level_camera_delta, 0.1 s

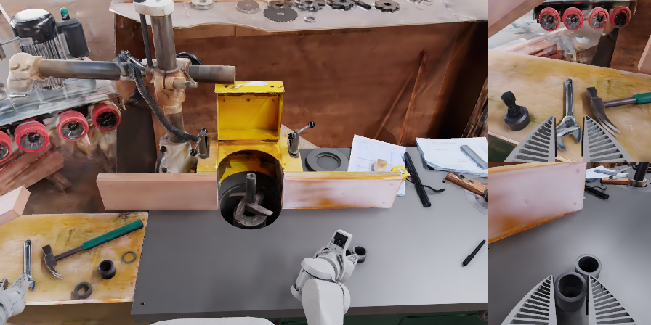R 311 980 688, 45 62 64, 82 -1 -57, 43. L -591 936 564, -28 57 77, 94 -1 35, 36. Camera 1030, 1 67 74, 100 -1 0

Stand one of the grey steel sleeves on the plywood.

R469474500500492501479 L500500500500500500501
